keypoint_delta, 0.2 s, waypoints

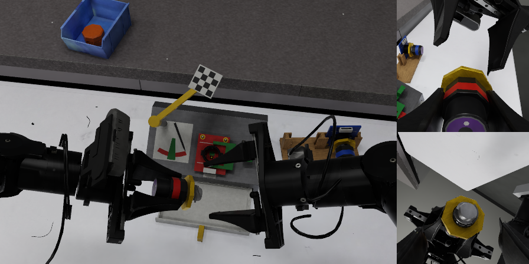R 26 521 277, -87 47 16, 13 52 -84, 63. L -38 534 281, 94 34 2, 1 4 -100, 34. Camera 758, 0 81 58, 100 0 0

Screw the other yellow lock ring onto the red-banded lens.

R501500498479472474521529537 L511508496479538509484542441
